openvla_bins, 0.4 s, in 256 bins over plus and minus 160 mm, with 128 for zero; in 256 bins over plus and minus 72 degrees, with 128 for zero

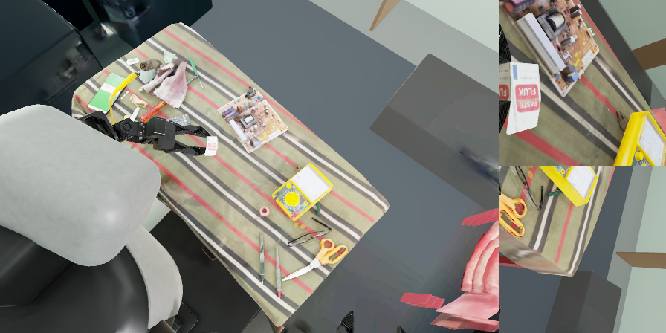R 263 314 663, 26 -53 81, 95 28 -12, 92. L -130 -74 986, 85 10 52, -5 99 -11, 31. Camera 946, 0 -35 -94

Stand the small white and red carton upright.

128 128 128 128 128 128 255 110 142 131 108 129 118 78
